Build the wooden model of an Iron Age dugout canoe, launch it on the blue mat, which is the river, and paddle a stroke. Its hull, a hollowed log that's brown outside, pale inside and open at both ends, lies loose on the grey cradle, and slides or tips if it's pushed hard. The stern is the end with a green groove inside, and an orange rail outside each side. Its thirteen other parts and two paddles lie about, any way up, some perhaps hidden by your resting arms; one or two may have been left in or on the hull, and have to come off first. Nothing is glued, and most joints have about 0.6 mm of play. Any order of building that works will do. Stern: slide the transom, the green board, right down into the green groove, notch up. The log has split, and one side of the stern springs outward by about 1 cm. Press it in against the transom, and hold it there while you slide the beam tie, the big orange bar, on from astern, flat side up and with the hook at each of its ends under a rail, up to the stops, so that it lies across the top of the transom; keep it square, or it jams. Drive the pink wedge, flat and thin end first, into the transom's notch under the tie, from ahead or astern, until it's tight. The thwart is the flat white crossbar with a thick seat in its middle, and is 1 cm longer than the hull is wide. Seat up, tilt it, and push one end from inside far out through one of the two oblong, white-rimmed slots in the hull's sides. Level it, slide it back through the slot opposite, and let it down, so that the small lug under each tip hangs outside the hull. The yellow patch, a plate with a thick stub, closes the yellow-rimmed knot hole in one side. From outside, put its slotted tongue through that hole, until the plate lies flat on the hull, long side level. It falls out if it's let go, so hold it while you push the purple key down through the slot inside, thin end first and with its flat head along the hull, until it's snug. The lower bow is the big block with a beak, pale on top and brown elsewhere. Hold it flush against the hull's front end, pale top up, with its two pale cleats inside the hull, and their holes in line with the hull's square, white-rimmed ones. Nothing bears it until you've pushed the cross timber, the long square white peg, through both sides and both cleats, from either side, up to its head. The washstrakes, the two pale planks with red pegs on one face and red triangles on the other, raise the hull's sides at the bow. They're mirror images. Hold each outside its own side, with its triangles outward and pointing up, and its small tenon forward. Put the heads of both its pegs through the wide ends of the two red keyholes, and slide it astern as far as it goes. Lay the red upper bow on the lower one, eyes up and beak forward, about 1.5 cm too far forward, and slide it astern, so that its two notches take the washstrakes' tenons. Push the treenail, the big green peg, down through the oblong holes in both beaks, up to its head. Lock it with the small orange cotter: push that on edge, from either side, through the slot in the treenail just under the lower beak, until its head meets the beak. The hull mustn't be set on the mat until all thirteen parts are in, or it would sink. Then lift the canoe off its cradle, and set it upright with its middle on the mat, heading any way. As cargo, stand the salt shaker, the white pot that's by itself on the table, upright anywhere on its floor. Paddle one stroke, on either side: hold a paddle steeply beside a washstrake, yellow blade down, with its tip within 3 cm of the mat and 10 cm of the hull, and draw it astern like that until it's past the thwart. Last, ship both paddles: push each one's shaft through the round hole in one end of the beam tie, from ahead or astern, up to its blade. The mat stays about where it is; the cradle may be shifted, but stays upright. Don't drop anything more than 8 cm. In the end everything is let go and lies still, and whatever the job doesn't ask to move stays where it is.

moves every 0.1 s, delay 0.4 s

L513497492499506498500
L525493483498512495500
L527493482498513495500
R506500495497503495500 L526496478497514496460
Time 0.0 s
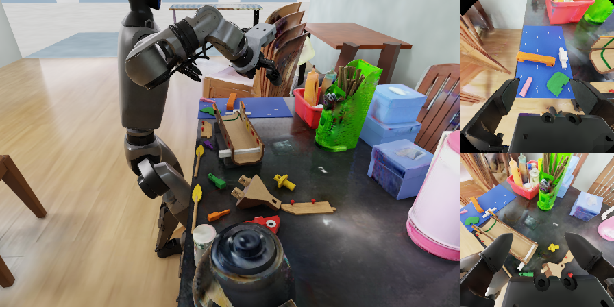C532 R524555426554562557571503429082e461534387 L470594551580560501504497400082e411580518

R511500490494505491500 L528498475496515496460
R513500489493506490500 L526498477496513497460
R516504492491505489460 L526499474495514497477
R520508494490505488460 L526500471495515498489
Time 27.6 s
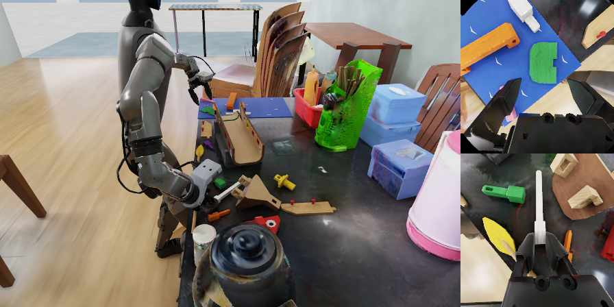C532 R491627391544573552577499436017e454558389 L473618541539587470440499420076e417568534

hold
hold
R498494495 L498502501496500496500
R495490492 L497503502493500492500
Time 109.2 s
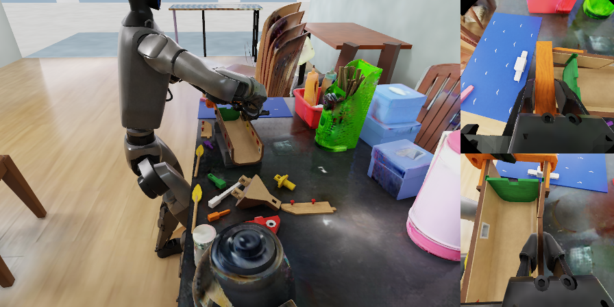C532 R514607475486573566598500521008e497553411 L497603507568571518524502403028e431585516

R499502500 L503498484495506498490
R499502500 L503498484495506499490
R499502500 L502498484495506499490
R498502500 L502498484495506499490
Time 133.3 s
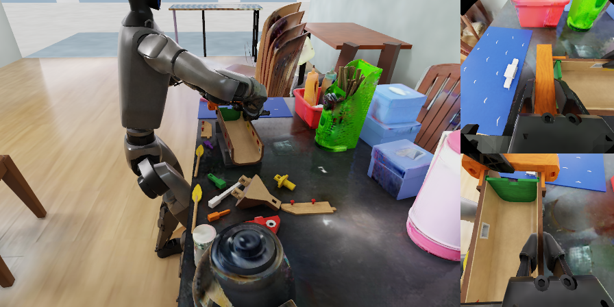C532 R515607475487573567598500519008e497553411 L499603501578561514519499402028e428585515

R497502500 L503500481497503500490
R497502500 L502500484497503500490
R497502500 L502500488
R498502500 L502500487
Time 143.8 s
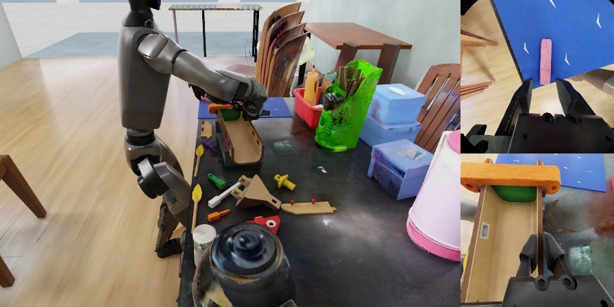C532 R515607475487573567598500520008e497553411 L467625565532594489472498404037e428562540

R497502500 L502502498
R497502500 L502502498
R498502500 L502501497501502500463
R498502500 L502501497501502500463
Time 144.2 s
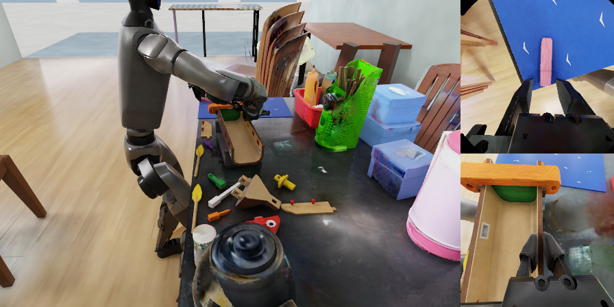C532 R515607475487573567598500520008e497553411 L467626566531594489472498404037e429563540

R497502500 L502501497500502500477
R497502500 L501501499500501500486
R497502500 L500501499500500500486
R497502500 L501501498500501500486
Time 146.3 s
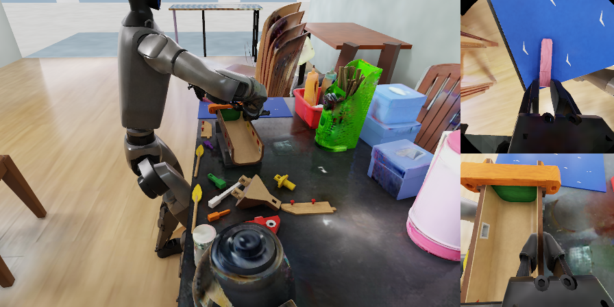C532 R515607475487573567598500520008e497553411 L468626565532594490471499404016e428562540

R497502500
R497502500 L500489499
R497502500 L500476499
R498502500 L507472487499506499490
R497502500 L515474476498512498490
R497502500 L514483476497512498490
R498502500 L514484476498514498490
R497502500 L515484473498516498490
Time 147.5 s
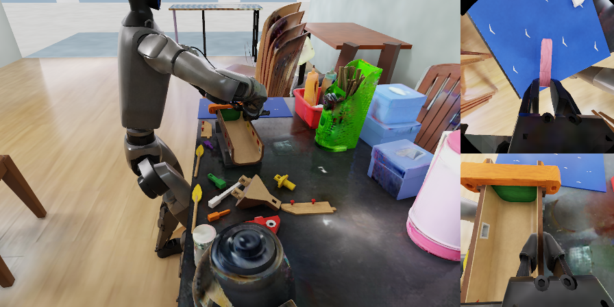C532 R515607475487573567598500520008e497553411 L473616556530593481454497411016e425558541

R497502500 L513488478499514498490
R497502500 L515488474499516498490
R497502500 L514489479499514498490
R497502500 L513490477499515499490
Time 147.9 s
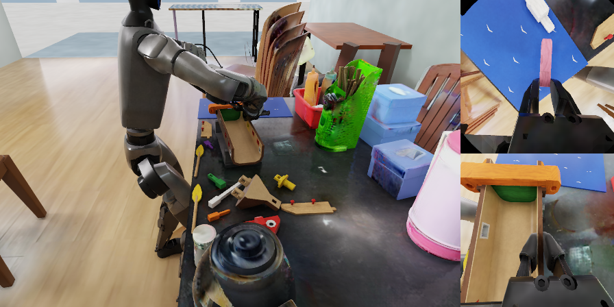C532 R515607475487573567598500520008e497553411 L478612546529592473439496421016e427557542

R498502500 L515490474499517498490
R498502500 L513491480499513498490
R498502500 L513493480499514498490
R498502500 L515492477498516498490
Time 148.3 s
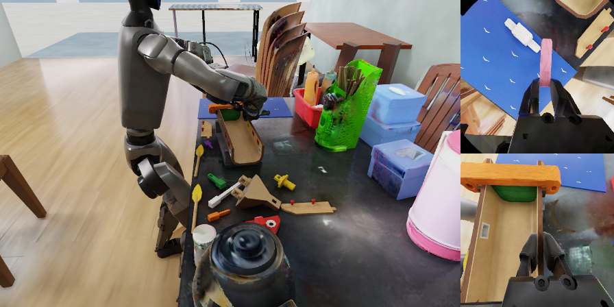C532 R515607475487573567598500520008e497553411 L483609538525591467426495433015e430557542

R497502500 L514493481499513498490
R497502500 L510496484499512499490
R497502500 L510497485499512498490
R498502500 L513496483499513497490
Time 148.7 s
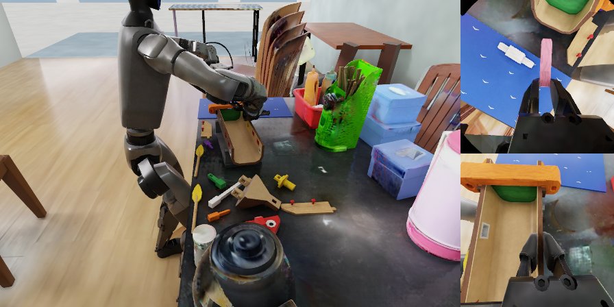C532 R515607475487573567598500520008e497553411 L487606529520590460415495447015e435558541

R498502500 L509497490500508498490
R497502500 L507499492500507499490
R497502500 L506500493499507498490
R498502500 L507500493499507498490
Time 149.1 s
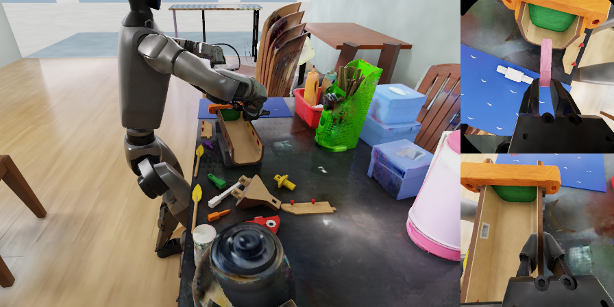C532 R515607475487573567598500520008e497553411 L491605522514588455408495462015e441559540

R497502500 L507500495499506498490
R497502500 L507499495500505498490
R497502500 L506500495500505498490
R498502500 L506499495500505498490e508494499
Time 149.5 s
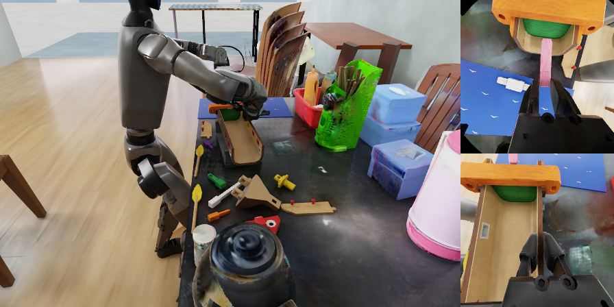C532 R515607475487573567598500520008e497553411 L493606518510588453404495471015e444560538

R498502500 L506498497499504498490e507493500
R498502500 L504497498
R497502500 L503498499
R497502500 L504496500
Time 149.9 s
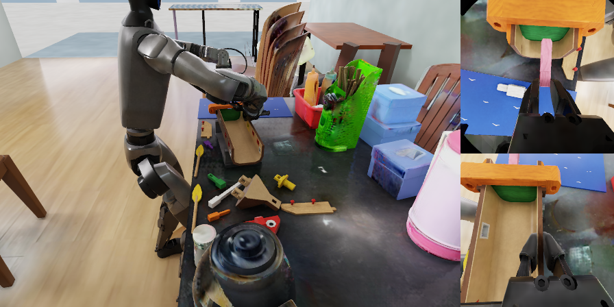C532 R515607475487573567598500520008e497553411 L494607516507587452403496478015e446561537

R497502500 L504496501
R498502500 L504495501
R498502500 L504495501
R497502500 L504495501
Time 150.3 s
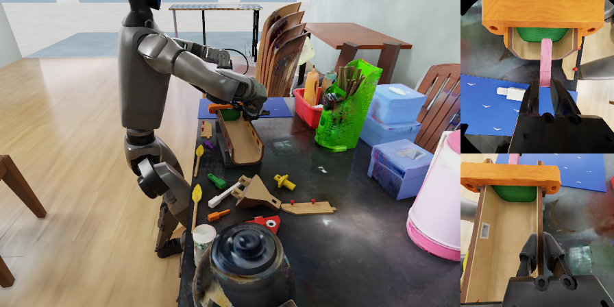C532 R515607475487573567598500520008e497553411 L494608515505587451402495481015e448560537

R497502500 L504495501
R498502500 L504495501
R498502500 L504496500
R497502500 L503497500
R497502500 L502498500
R498502500 L502498500
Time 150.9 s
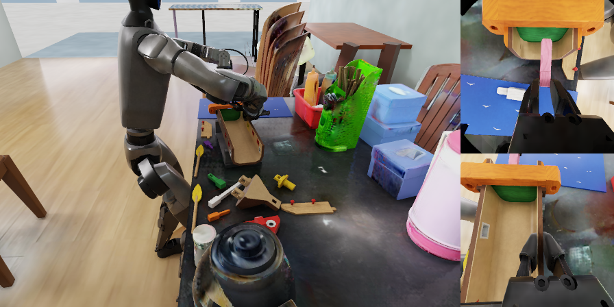C532 R515607475487573567598500520008e497553411 L494608515505587451402495481015e448560537

R498502500 L502498500
R497502500 L502499500
R498502500
R497502500
R497502500
R498502500
R498502500
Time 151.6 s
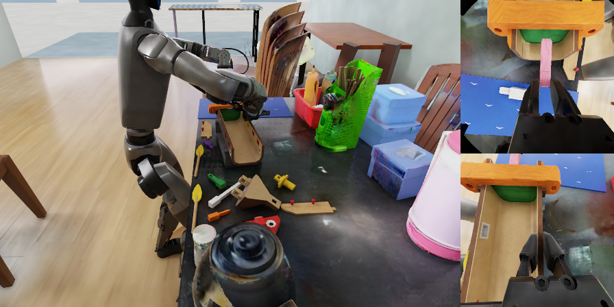C532 R515607475487573567598500520008e497553411 L495607515507587451402496480015e448559537

R498502500
R497502500
R497502500 L501499498501499500490
R497502500 L503498496502498500490
R498502500 L502498496
R498502500
R498502500
R498502500 L499502501
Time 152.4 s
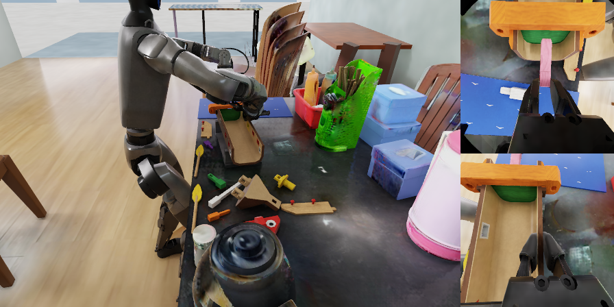C532 R515607475487573567598500520008e497553411 L496607515507587451402497480015e448559537

R497502500 L500502499
R497502500 L500502497
R498502500 L500501496
R498502500 L500501496
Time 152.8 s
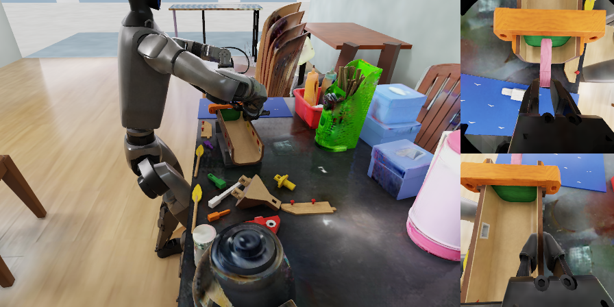C532 R515607475487573567598500520008e497553411 L496606514508587452402497479015e448559537

R497502500 L500501496
R497502500 L500501496
R498502500 L500500496
R498502500 L500500496
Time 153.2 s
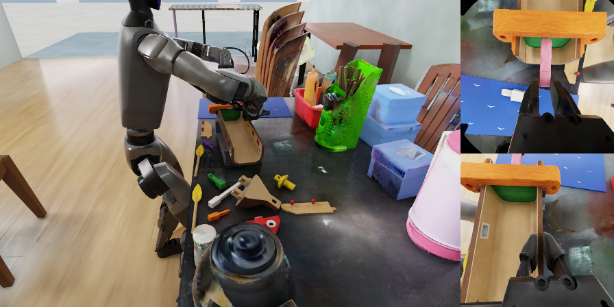C532 R515607475487573567598500520008e497553411 L496606513508587452402497478015e449559537

R497502500 L500499496
R497502500 L500499497e502495501
R498502500 L501499496e502495501
R498502500 L499500495
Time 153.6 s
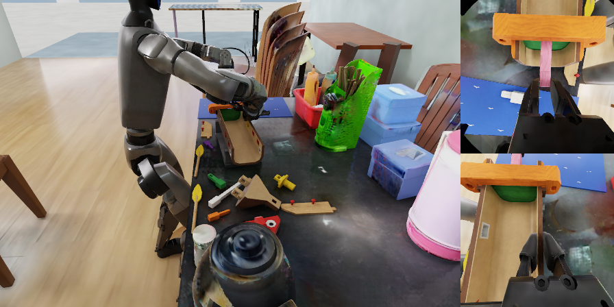C532 R515607475487573567598500520008e497553411 L497606511508587452402497478015e449559537

R497502500 L499501494
R497502500 L500501494
R498502500 L501500492499501500490
R498502500 L501500489
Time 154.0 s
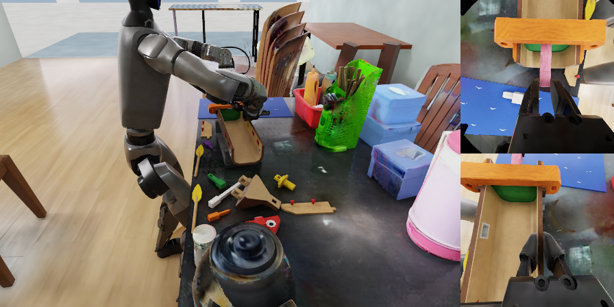C532 R515607475487573567598500520008e497553411 L497606511508588453402498479015e449558537

R497502500 L501500486498502499490
R498502500 L502500487497503499490
R497502500 L501500490498503498490
R497502500 L501500491498503498490
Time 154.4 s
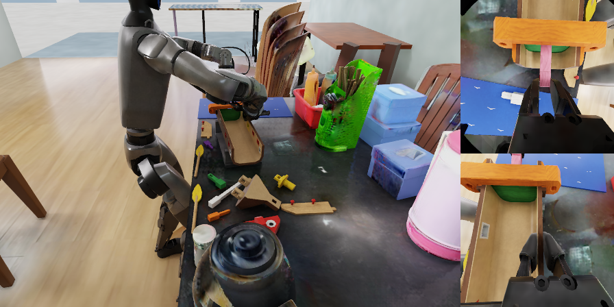C532 R515607475487573567598500520008e497553411 L497606510508588454403497477015e450558537

R498502500 L501499491498503498490
R498502500 L501500491498503499490
R497502500 L501500491498503499490
R497502500 L501500491498503499490
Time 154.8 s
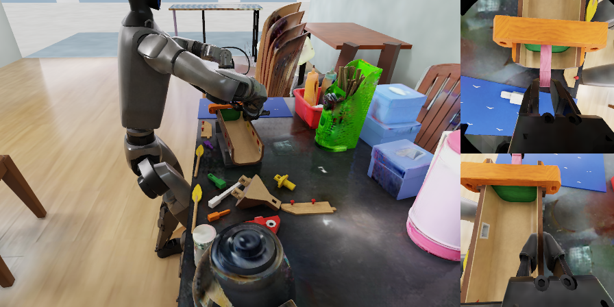C532 R515607475487573567598500520008e497553411 L497606510508589454403497476015e450558537

R498502500 L501500491498503499490
R498502500 L501499491498503499490
R497502500 L501499491498503499490
R497502500 L501499491498503499490
R498502500 L500500493498503499490
R498502500 L499500496498503499490
R497502500 L498500498498503499490
R497502500 L497501498498503499490
R497502500 L497500498499503500490
R498502500 L498500498
R497502500 L498501496
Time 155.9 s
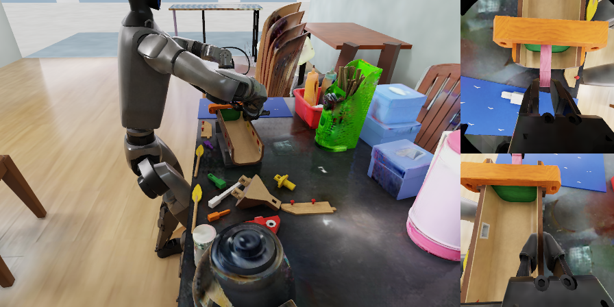C532 R515607475487573567598500520008e497553411 L497606510509588454403497477015e450558537

R497502500 L499500493
R497502500 L499500492
R497502500 L500500490
R497502500 L500501489498502500490
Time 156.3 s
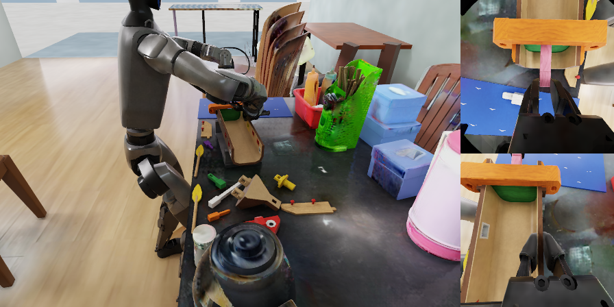C532 R515607475487573567598500520008e497553411 L497606510509588453402498479015e449558537

R498502500 L500501488498503500490
R498502500 L501500487498503499490
R497502500 L501500486498503499490
R498502500 L501500486498503499490
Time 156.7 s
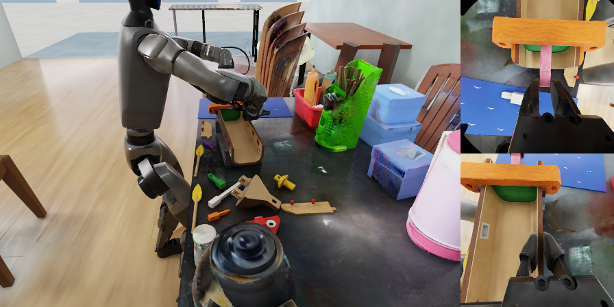C532 R515607475487573567598500520008e497553411 L497606510508589454403497477015e450558537

R497502500 L501500486497504499490
R498502500 L501500486497504499490
R497502500 L501500486497504498490
R497502500 L501500486497504498490
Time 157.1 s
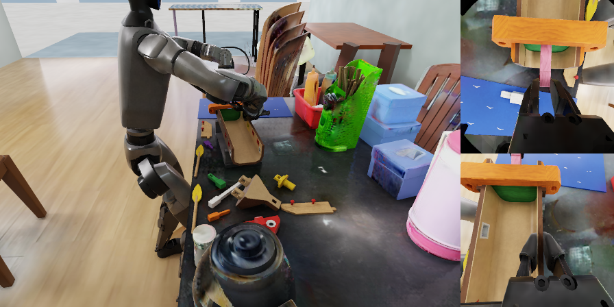C532 R515607475487573567598500520008e497553411 L497606510508589455403497476015e450558537

R498502500 L501500486497504498490
R498502500 L501500486497504498490
R497502500 L501500486497504499490
R497502500 L500500489497504499490
R497502500 L500500492497504498490
R498502500 L499500495497504498490
R498502500 L498499497497504499490
R497502500 L498499498497503499490
R497502500 L498499498497502500490
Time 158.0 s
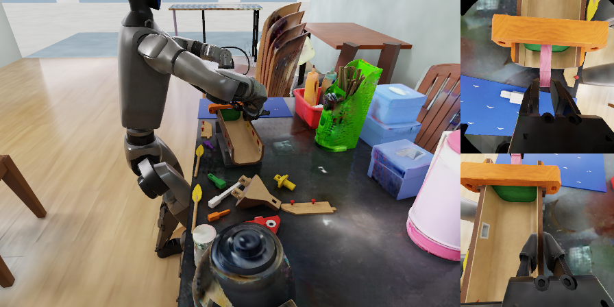C532 R515607475487573567598500520008e497553411 L497606510508589455403497476015e450558537

R497502500 L498500498
R497502500 L498500498
R498502500 L498501498
R497502500 L498501498
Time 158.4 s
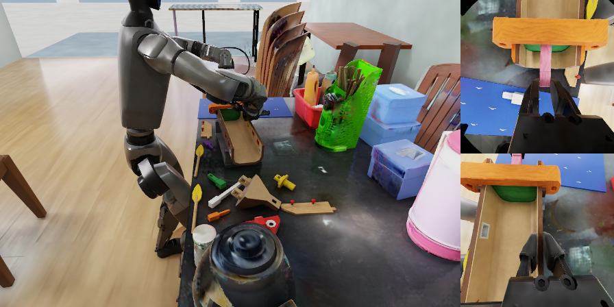C532 R515607475487573567598500520008e497553411 L497606510509588454402499479015e449558537

R497502500 L498501498
R497502500 L498501498
R498502500 L498501498
R498502500 L498501498
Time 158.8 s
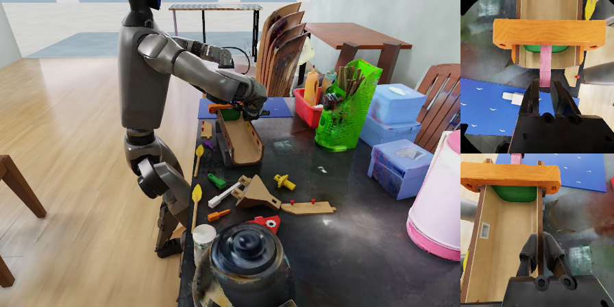C532 R515607475487573567598500520008e497553411 L497606510509588453402499479015e449558537

R497502500 L499500498
R497502500
R497502500
R498502500
R498502500
R497502500 L500500500
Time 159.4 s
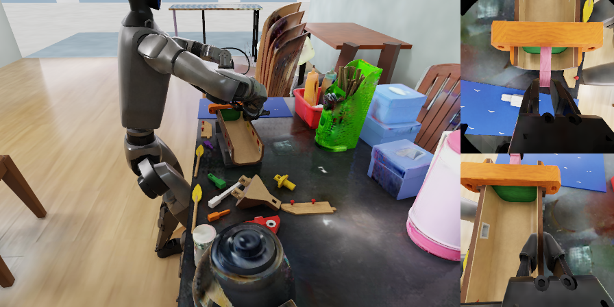C532 R515607475487573567598500520008e497553411 L497606510508587452402498480015e449559537

R497502500 L499500499502500501490
R497502500 L500500498
R498502500 L500500497
R498502500 L501501496
R497502500 L501500495
R497502500 L501500495
R498502500 L501500497
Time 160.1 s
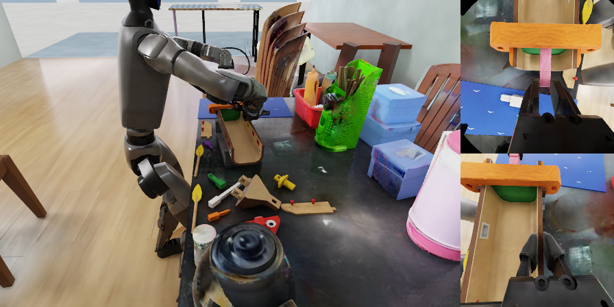C532 R515607475487573567598500520008e497553411 L496606509507588452402497479015e450559537

R498502500 L501501497
R497502500 L501501496
R498502500 L500501498
R497502500
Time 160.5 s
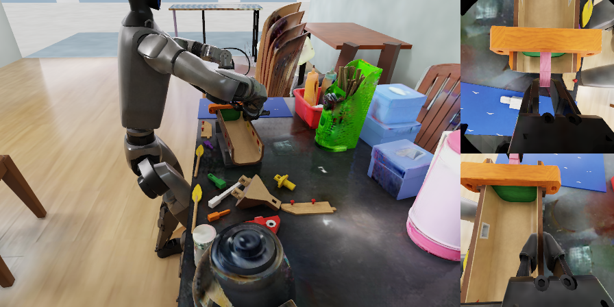C532 R515607475487573567598500520008e497553411 L497606507507588452402497479015e450559536

R498502500
R497502500
R497502500
R497502500
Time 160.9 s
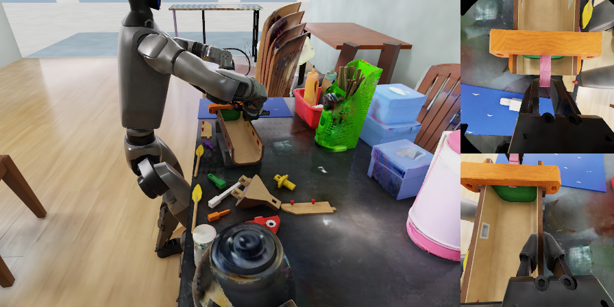C532 R515607475487573567598500520008e497553411 L497606506507588452402497479015e451559536

R497502500
R498502500
R498502500
R497502500
R497502500 L500500499498500499490
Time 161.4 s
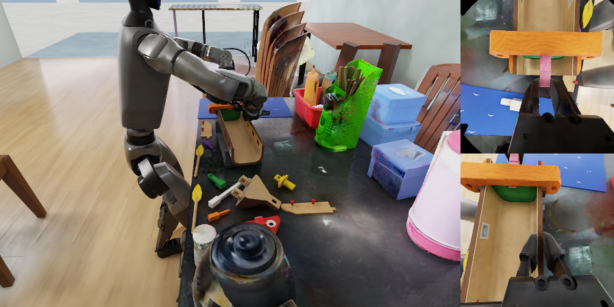C532 R515607475487573567598500520008e497553411 L497606506507588453402497480015e451559536

R496501501499499502493 L501499498497499499490
R496502500 L501499496496499499490
R496502500 L501499495496499499490
R497502500 L502499492497500499490
R497502500 L503499489
R497502500 L503500487
R497502500 L503500487
R496500503500498501493 L502499489498501500490
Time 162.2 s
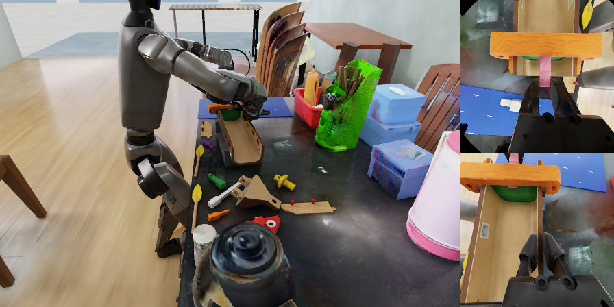C532 R515607475487573566598500520008e497553411 L497606506508587451402498480015e450559536

R495498506501498501493 L501499490
R494497508502497501493 L501499489497502499490
R493497509503497501493 L501499489497502499490
R493496511503497501493 L501498487496503499490
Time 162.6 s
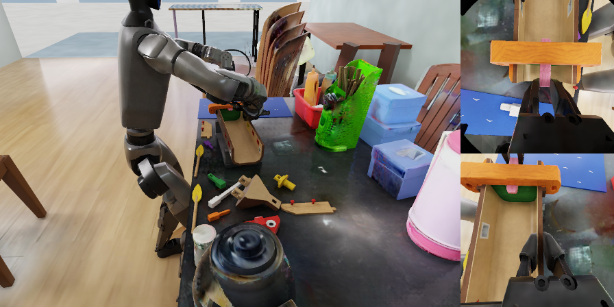C532 R515607475486573566598500520008e497553411 L497606503508587451402497479015e451560535

R492494512504496501493 L501498484495504499490
R492494512504496501493 L501498484495504498490
R492494512504496501493 L501498484495504498490
R492494512504496501493 L501498484496503498490
R492494512504496501493 L501498484496503498490
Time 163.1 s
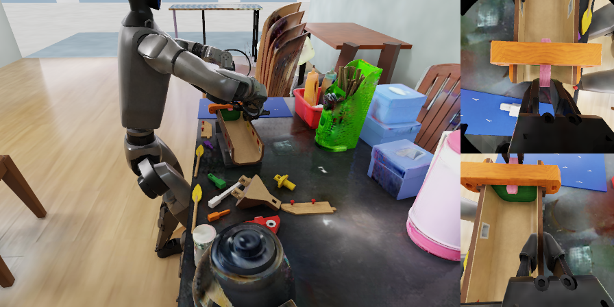C532 R515607475486574566598500520008e497553411 L498606503508587451402497479015e451560535

R492494512504496501493 L501498484496503498490
R492494512504496501493 L501498485495504498490
R492494512504496501493 L501498485495504498490
R492494512504496501493 L501498485495504498490
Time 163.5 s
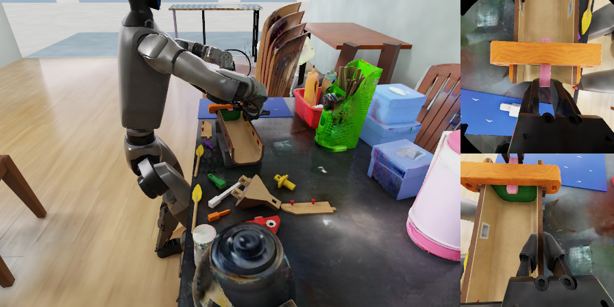C532 R515607475486574566598501520008e497553411 L498606503508587451402497479015e451560535

R492494512504496501493 L500498485495504499490
R492494512504496501493 L500498485495503499490
R494496508503497501493 L500498485495503499490
R495498504501498501493 L500498485495503499490
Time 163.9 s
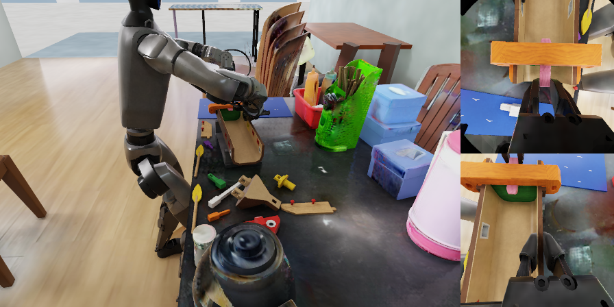C532 R515607475486574566598501520008e497553411 L498606503508587451402497479015e451560535

R496500501500498501493 L500498485495503499490
R497502498499499501493 L500498485495503499490
R497502499499499501514 L500498485495503499490
R497502500500499501514 L500498485495503499490
R497501500500499501511 L500498486496503499490
L499498493498502500490
R501497501 L499498494
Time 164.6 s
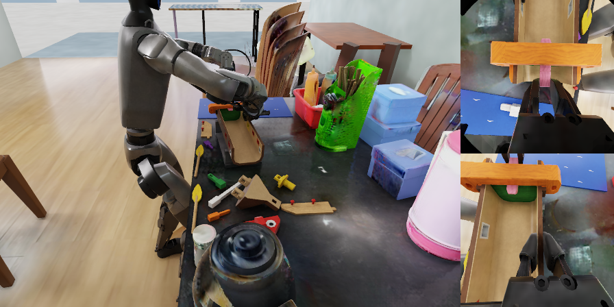C532 R515607475486574566598501520009e497553411 L498606503508587451402497479015e452560535

R501497501 L499498495
R501498501 L499498495
R502490494 L499499499499501500490
R503483487 L499499503500500500490
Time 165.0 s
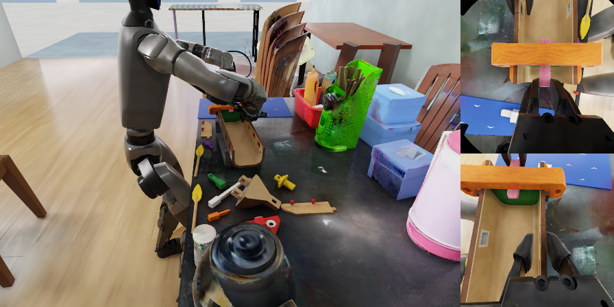C532 R514608475485574566598502520020e497553411 L498606500508585449402498481015e452561534

R504476483 L499500506501499501490
R503473485 L499501509502497501490
R502481492 L499501507501498501514
R501487499 L500501506501498501514
R501493503 L500501503501499500511
R501494503 L501501503
